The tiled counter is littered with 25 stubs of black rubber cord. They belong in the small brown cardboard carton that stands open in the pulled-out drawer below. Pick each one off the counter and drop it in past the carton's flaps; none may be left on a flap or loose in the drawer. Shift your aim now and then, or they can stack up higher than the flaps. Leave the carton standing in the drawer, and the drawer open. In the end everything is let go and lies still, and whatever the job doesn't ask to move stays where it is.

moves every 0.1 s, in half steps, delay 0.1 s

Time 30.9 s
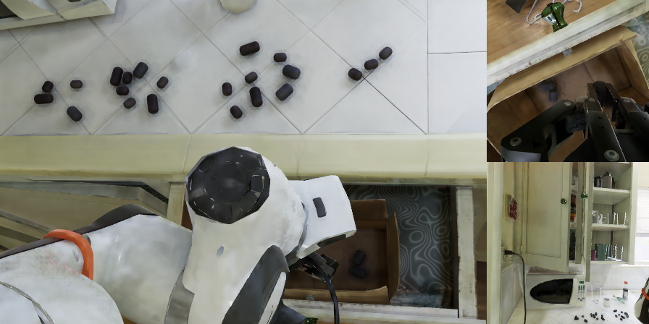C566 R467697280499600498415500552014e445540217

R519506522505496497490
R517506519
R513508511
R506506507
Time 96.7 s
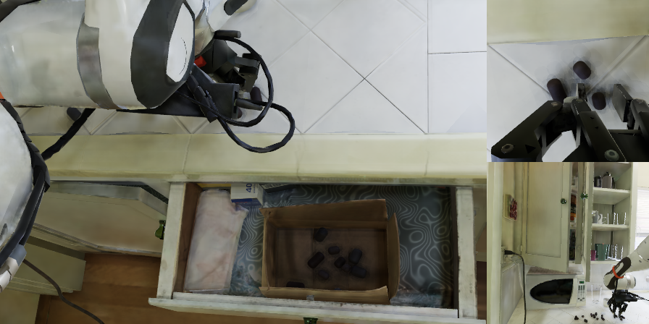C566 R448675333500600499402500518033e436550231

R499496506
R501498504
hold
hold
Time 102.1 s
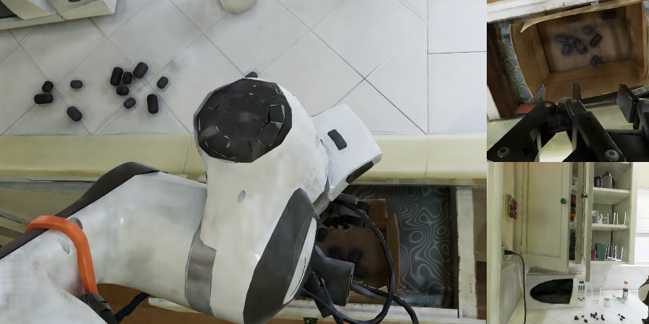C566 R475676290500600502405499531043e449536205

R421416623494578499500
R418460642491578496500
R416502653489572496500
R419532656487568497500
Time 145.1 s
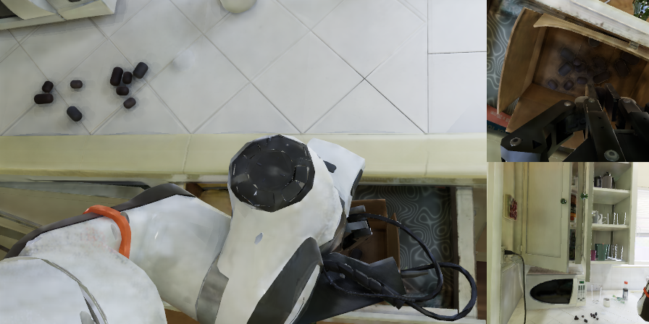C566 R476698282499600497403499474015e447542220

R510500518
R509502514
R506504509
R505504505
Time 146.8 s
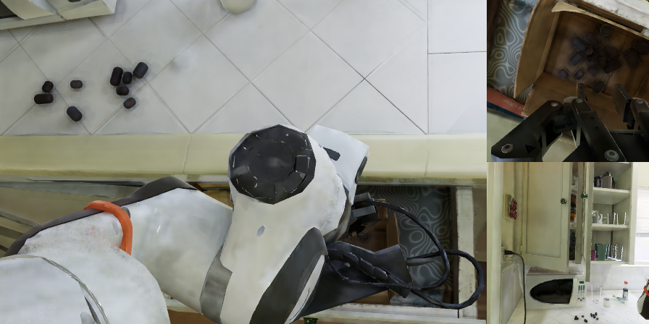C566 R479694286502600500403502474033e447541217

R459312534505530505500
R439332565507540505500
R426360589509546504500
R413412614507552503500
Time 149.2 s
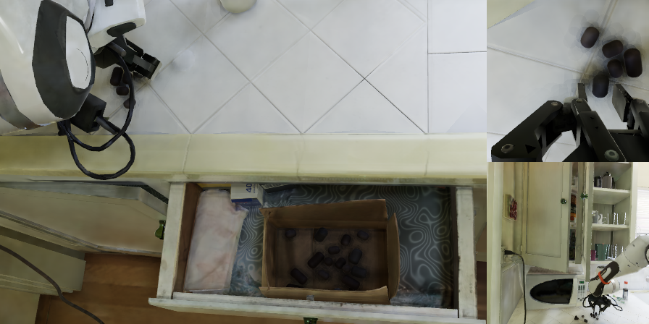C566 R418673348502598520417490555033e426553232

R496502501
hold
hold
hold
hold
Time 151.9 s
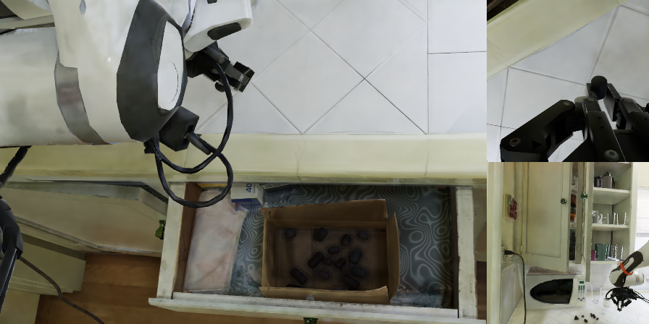C566 R455661330504599514419495558016e440541217

R605500320485486506490
R590502311485486507490
R575532315487488507490
R564562323488488509490
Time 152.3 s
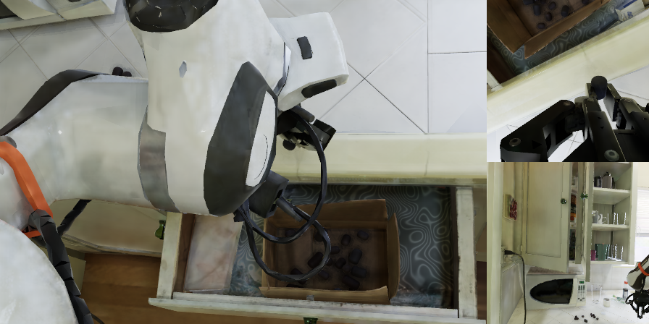C566 R475663308504600506417500556016e447536207

R545606356490488509490
R532640390493488506490
R515652433497490505490
R508656461498492502490
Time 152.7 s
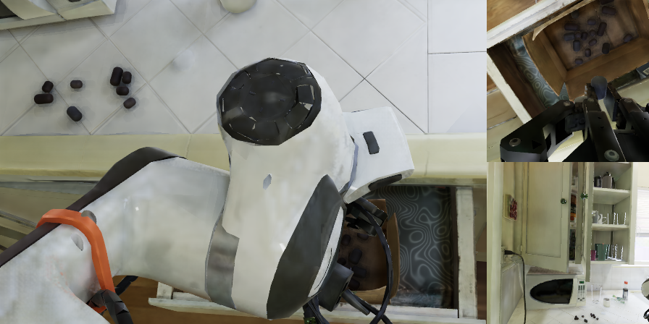C566 R483677288501600501415500553016e450536205

R507630484498494500490
R506604492500494498490
R508562498
R507530505
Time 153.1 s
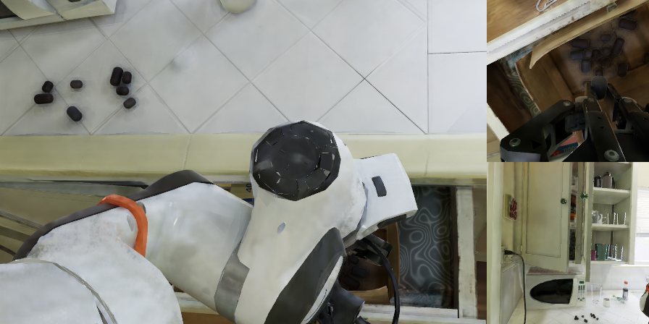C566 R483696284501600499415501552016e448542219

R507508505
R505498505503496503490
R504496501503498503490
hold
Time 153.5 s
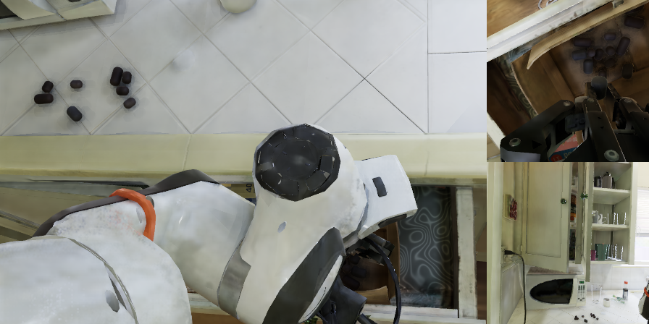C566 R484698285502600499414502552016e447544223

hold
hold
R498498498
R496498499
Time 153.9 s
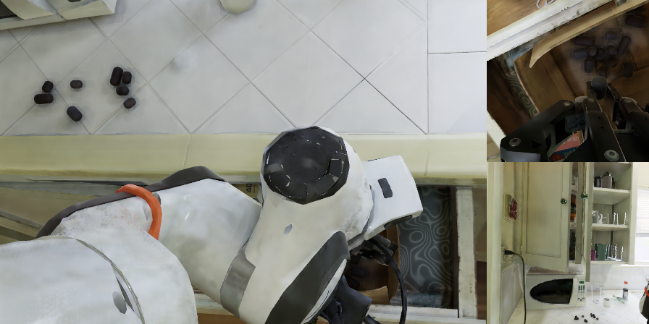C566 R484698285501600499414501551016e448544223

R496496499
R498496498
hold
hold
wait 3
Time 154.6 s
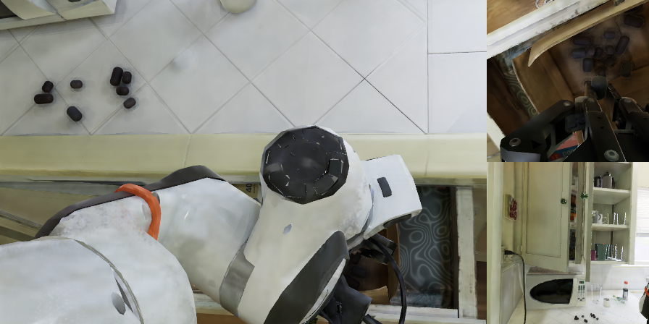C566 R484698285500600500414500551016e448544222

R499500496
R499500496
hold
hold
hold
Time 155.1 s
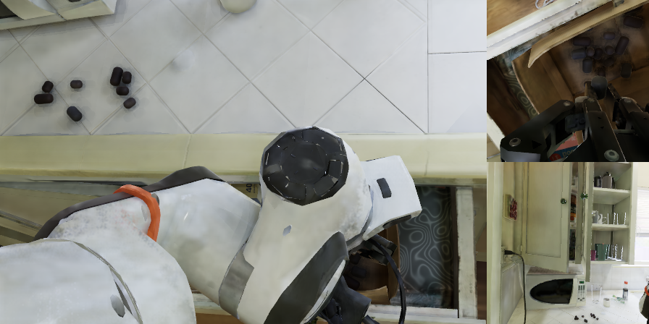C566 R484698285500600500414500551016e448543222

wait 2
R500500500500500500527
R500500500500500500527
R500482500500500500526
R500462500500500500517
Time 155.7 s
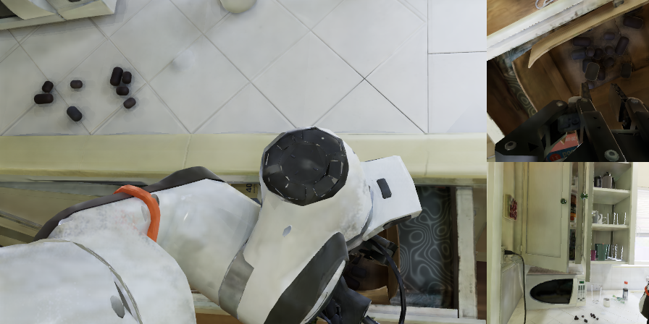C566 R484698285500600500414500551031e448543221

R496416501500494500507
R490376502500490502500
R469342517503480503500
R453322529503470505500
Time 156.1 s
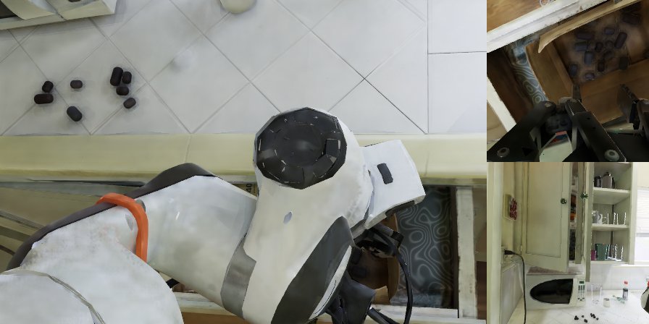C566 R485688286501600499412501547042e449539214

R425340558505460505500
R409364584505452503500
R389414607504444501500
R378458622503436497500
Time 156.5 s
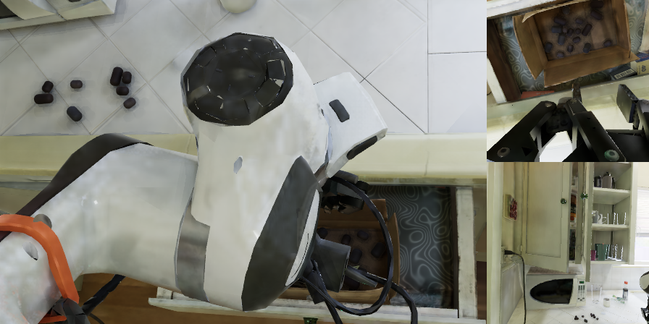C566 R474664294497600504404496529042e450534197

R365490627502432498500
R357510627502432498500
R352518624501432496500
R349522621501434496500
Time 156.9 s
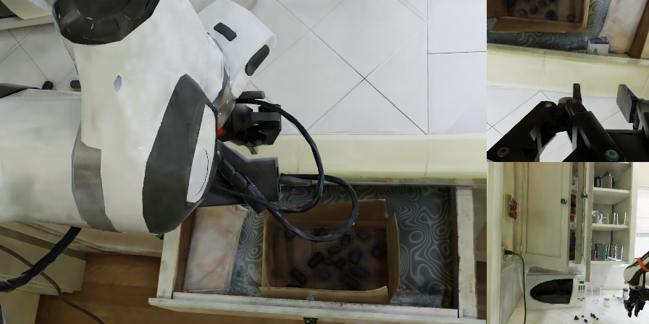C566 R453658309495600507400496496042e446535201

R345522613501438496500
R342522608502442498500
R356530597502452498500
R370538587502462498500
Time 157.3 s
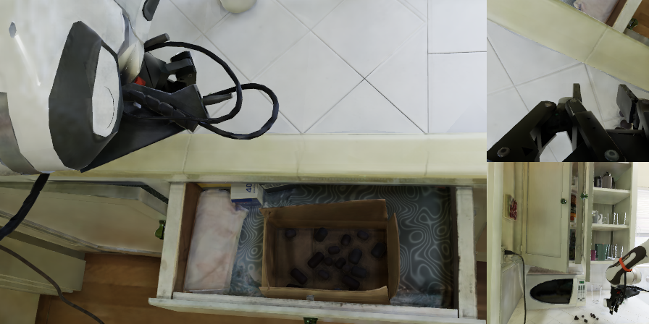C566 R430658323495599509406498466042e439538212

R401554572500472498500
R424564561498478498500
R451570548498486500500
R468570538498492500500
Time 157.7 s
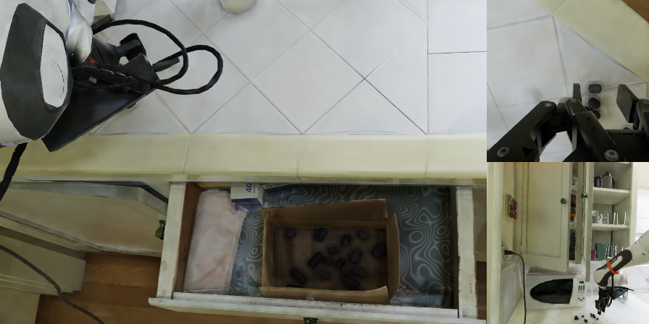C566 R416663330495599509412499453042e433543220

R480562529
R485556522
R486546518
R485540516
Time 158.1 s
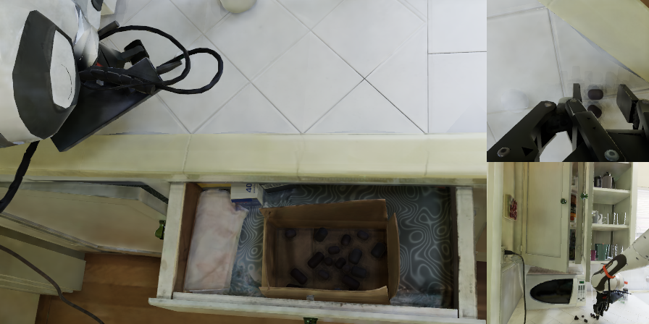C566 R415670332495600507412499452042e431546224

R485532516
R487526515
R487522515
R487520515
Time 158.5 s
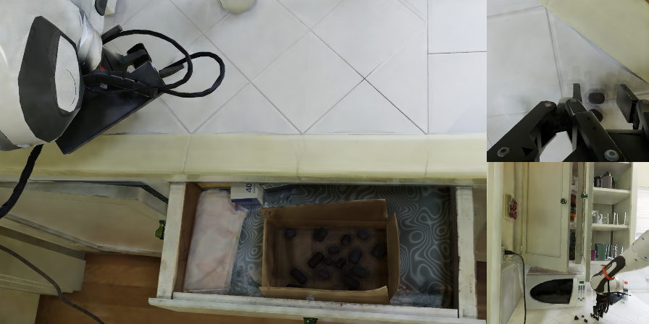C566 R414672332495600507412499452042e430547226

R489520513
R494514512
R498508511
R500500508
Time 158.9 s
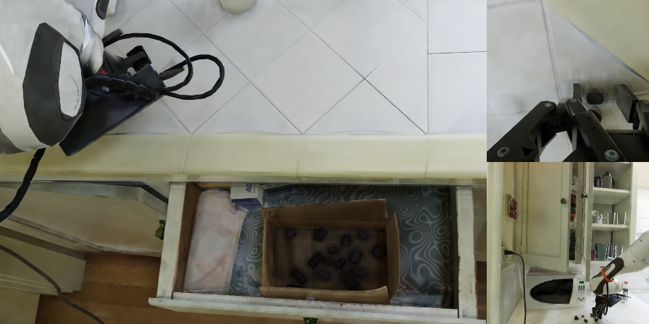C566 R413674333494600508413499451042e430548227

R499496504
R498496500
R499496496
R499498496
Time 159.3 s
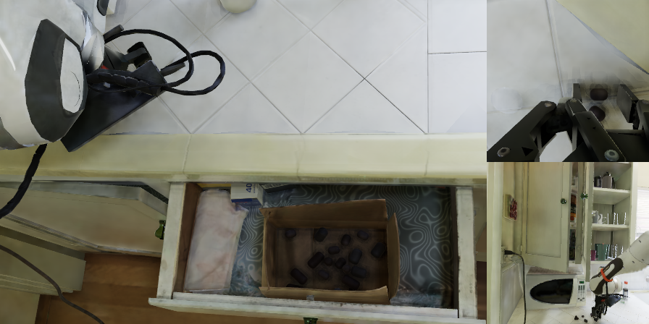C566 R413674334494599508413499451042e430549228

R501498494
R501498496
R501498496
R501498496
R501498494
R501498496
R501498496
R501498494
R501498494
R501498496
R501498496
R501498496
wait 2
R502498498500500500460
R502498498500500500460
R502500498500500500462
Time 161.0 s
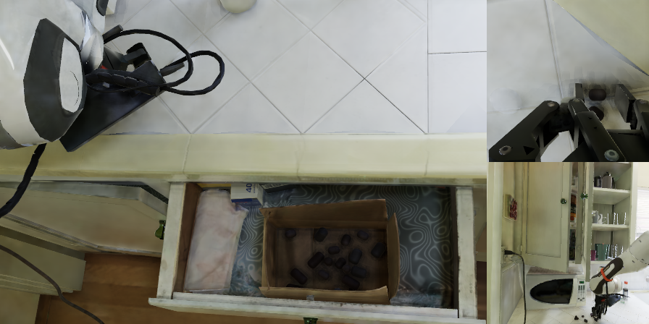C566 R413674334494600508413499451033e430549228

R502500498500500500472
R502486498500500500481
R502470498502500500484
R516442488500500500484
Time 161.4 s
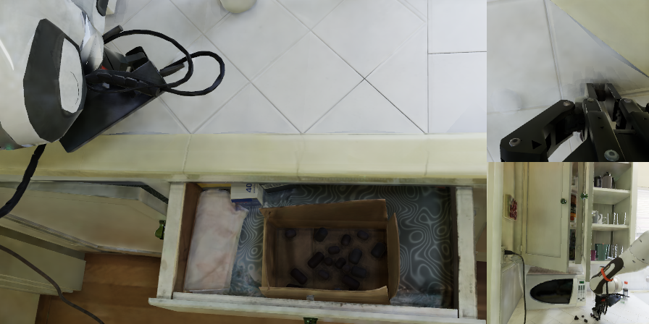C566 R413673333494599508413499451016e430548227

R532418478500500498484
R580422455499504496490
R621434436499504496490
R652462412497508495490
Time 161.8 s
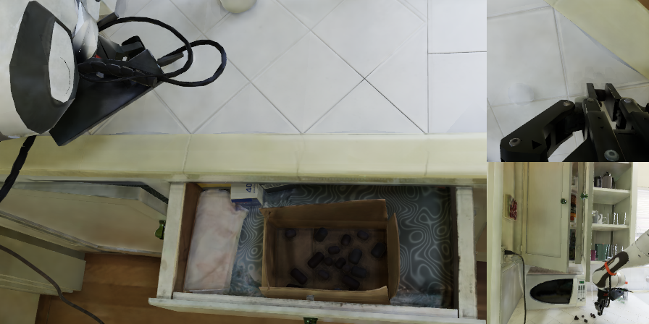C566 R418664331493599508412498452016e433544221

R665484397495508495490
R660498383495508495490
R650502375495508495490
R633506363495508495490
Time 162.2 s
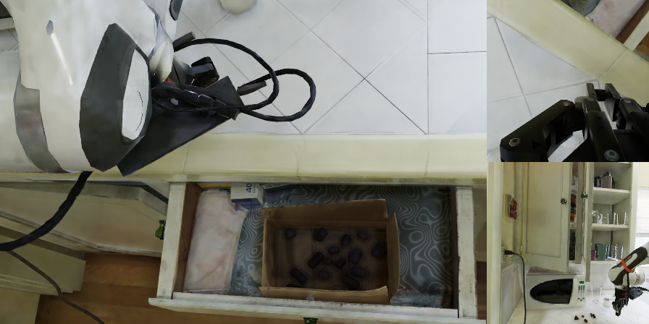C566 R442661317495600504409498458016e441538210

R621508355497508495490
R604538361499508494490
R589566371501506494490
R566612405503506493490
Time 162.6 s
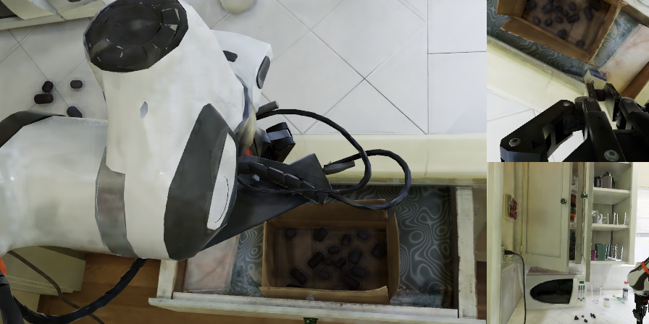C566 R461665295497600499407497464016e448534199

R548646434503504493490
R532656468503502493490
R523658495503502493490
R522630514503500493490
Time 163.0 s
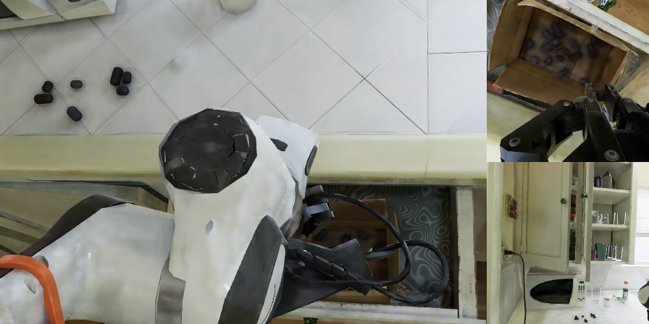C566 R467682282497600499406497467016e448535202

R519604522502498491490
R520566526503498493490
R520534532503498495490
R518514533505498495490
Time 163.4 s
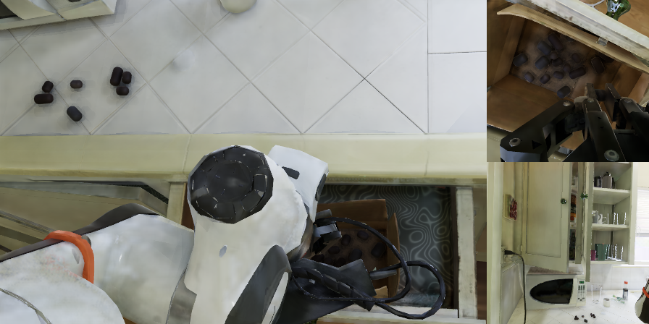C566 R467697280498600498405498467016e446540216

R518504533505498497490
R515504529505498497490
R514506526505498497490
R513506522
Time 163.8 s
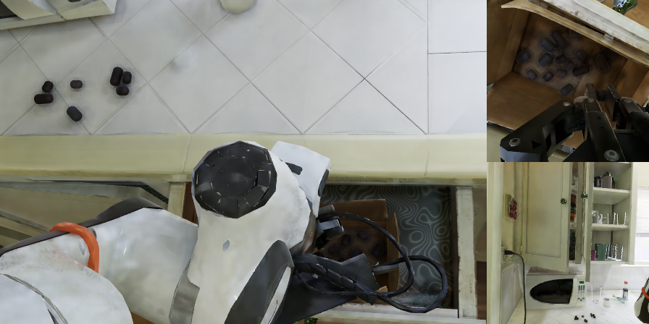C566 R468697282499600499406498467016e446541218

R507508515
R504508507
R501506504
hold
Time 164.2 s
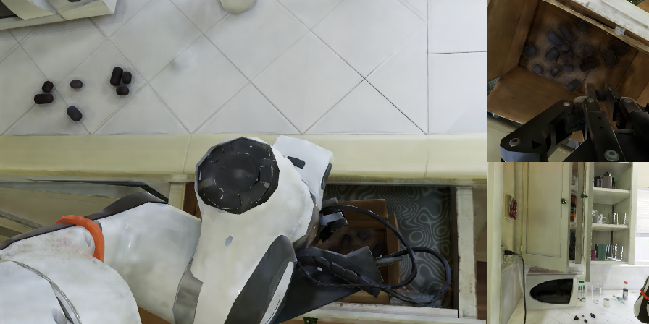C566 R469698284500600500406500467016e445542219

hold
R500496498
R500496498
R500496498
R500496498
R498496498
R498496498
R498496498
R498496498
R498496498
R498496498
R498496498
R497498497
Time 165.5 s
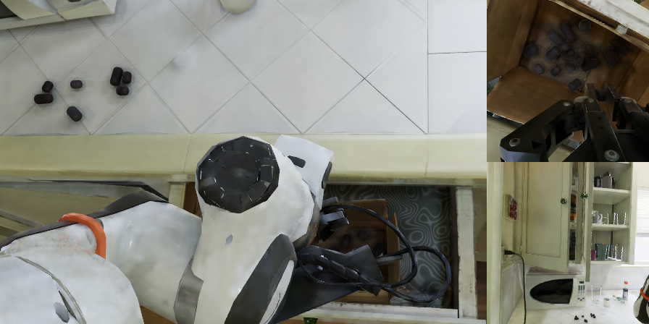C566 R470698285500600500406500467016e445542220

R499498496
R499500494
R499500494
R499500496
hold
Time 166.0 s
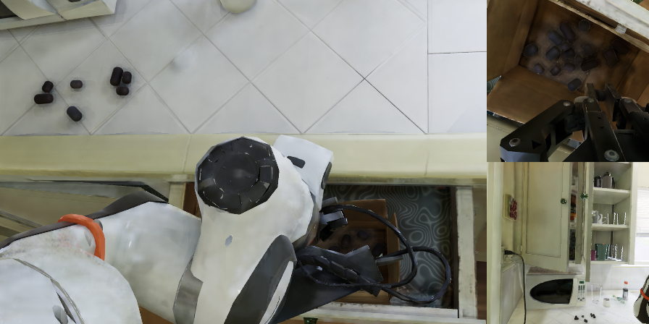C566 R470698284500600500406500467016e445542220

hold
hold
R500500498500500500527
R500500498500500500527
R500480500500500500526
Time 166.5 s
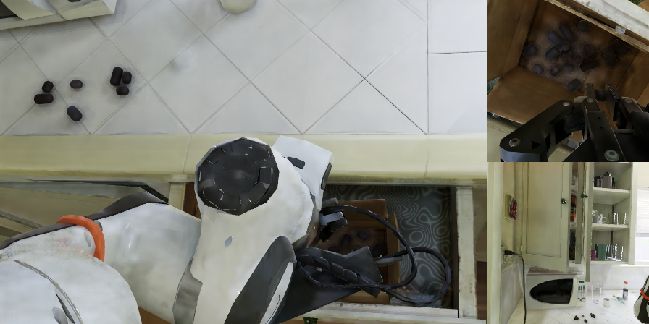C566 R469698284500600500406500467021e445542219

R500460500500500500516
R499412504498496500507
R495372505498494502500
R482340529501486506500
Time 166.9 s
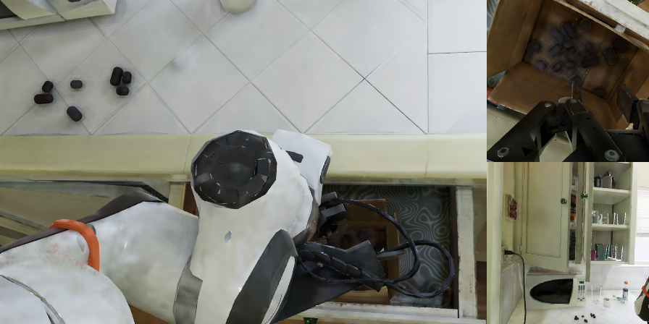C566 R470693285500600500407500464043e446539214

R471324552502480510500
R456350594505470511500
R446384625505462511500
R439440655505456511500
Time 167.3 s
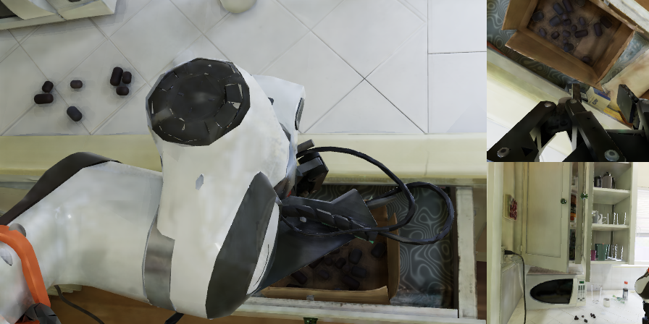C566 R465668293494600504412497453043e449534199

R433488675503452514500
R425522685503448512500
R421542692502446510500
R400548681504446509500
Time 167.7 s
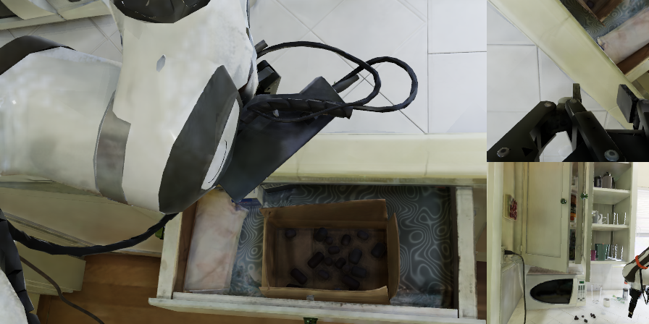C566 R454659315485599508426494433043e445537207

R378546667507448511500
R357540637507450511500
R343534614509454512500
R349530586509460510500
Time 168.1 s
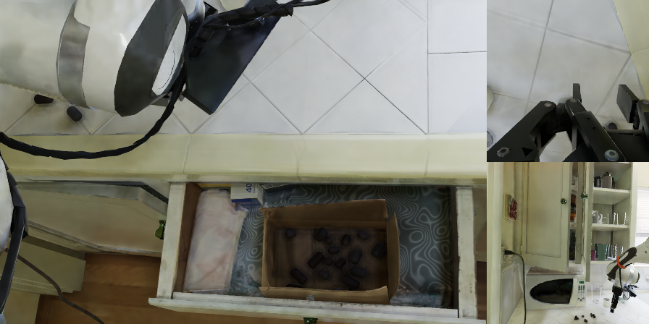C566 R435663336478597508446495416043e440545224

R359528565506468509500
R384530549506476507500
R401534541503482505500
R428542533503488503500
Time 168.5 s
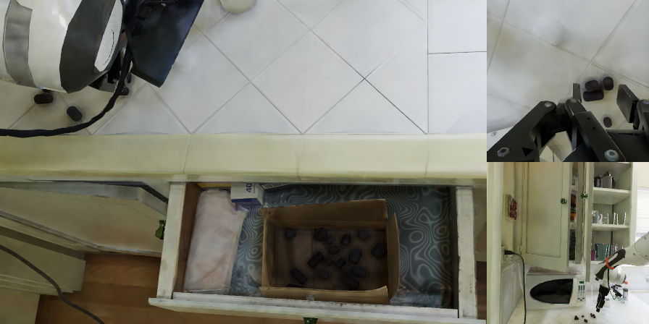C566 R414664343472596508461496408043e436549230

R446548531502492502500
R465554525
R476554520
R483550516
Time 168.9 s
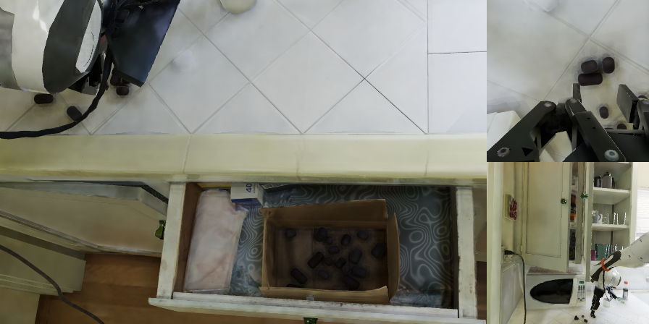C566 R407667344470595507465496406043e434552233

R487546513
R489536513
R489530513
R491526514
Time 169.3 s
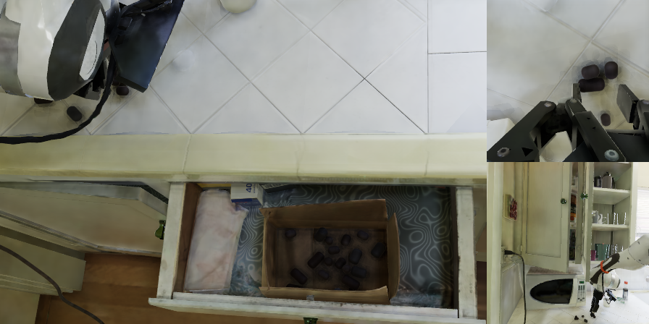C566 R406671344470595507466496406043e433553234

R491524514
R491524514
R492522512
R492516510
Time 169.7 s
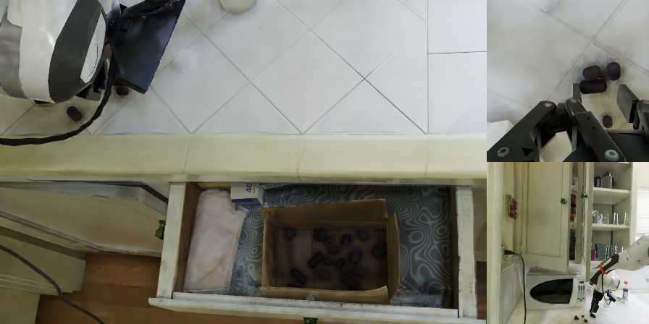C566 R406672344470595508465497406043e433554235

R496508509
R499500506
R501496504
hold
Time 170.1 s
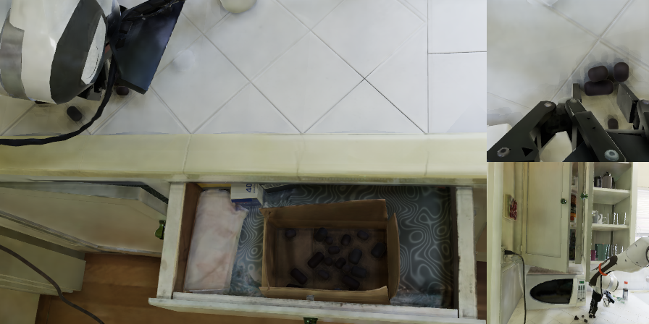C566 R405674346471595508466497406043e432555236

hold
R503498497
R503500497
R503500497
R503500497
R501500496
R501500496
R501500496
R501500496
R501500496
R499500496
R499500496
R499500496
R499500496
R499498496500500500460
R500498498500500500460
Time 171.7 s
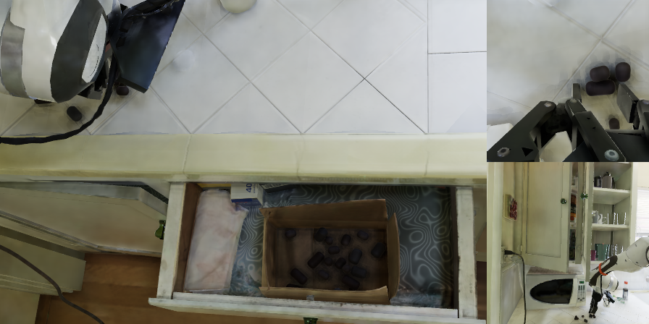C566 R405674346471595508465497406041e432555236

R500498498500500500462
R500498498500500500472
R503484497500500500474
R505470497500500500474
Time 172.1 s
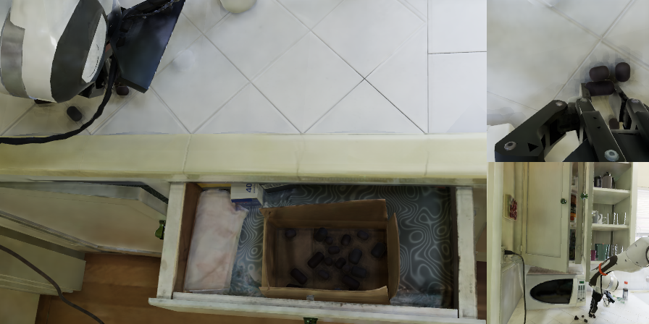C566 R405674346471595508465497406027e432555236

R531458491500500500474
R557448487
R606452478
R647462471
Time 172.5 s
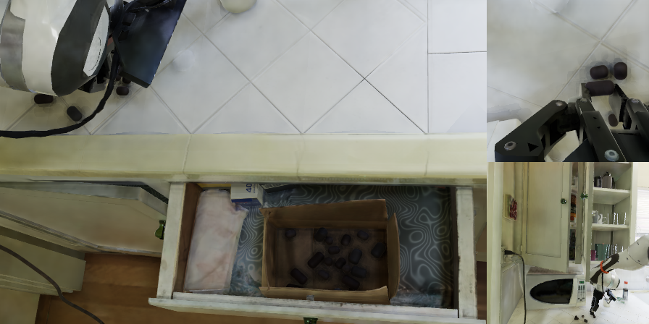C566 R409670346470595508465497406027e434554235

R673474458495508497490
R682482450493516495490
R674484434490526492490
R665484421487532489490
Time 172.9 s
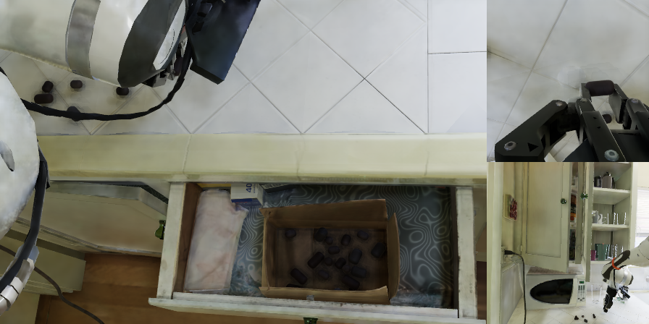C566 R435667342471595508459495409027e441550231

R646484393484540485490
R631482372482548484490
R606480346481554482490
R589478332483558481490
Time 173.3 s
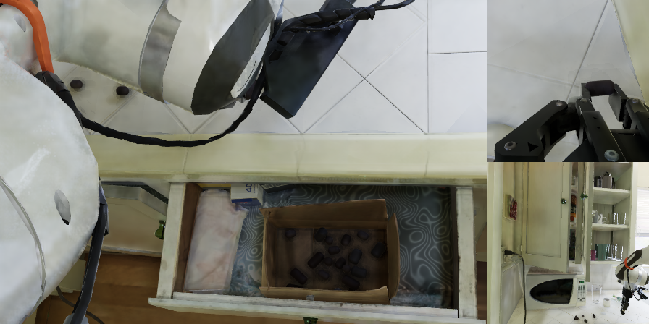C566 R459667328478598505442491419027e446545224

R577482324489558478490
R570486322493558477490
R562520332495556479490
R555550344497554480490
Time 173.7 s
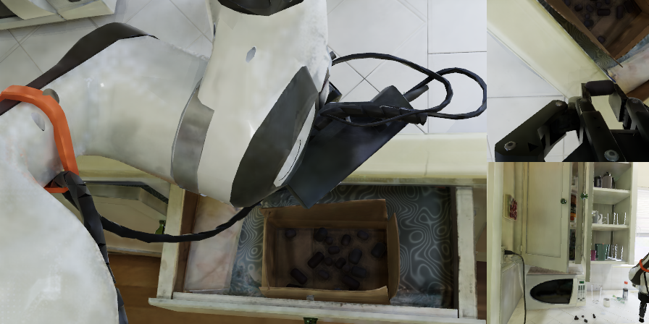C566 R473666304489599499421490440027e449537210

R544596379500548482490
R535632410500544482490
R523640450502532483490
R518640480501522487490
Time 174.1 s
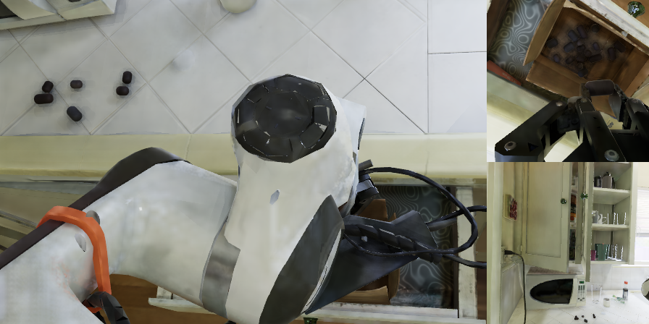C566 R479679284495600499409495460027e450536204

R513614503502512491490
R510590516503506493490
R511556522503502493490
R514528526505500495490
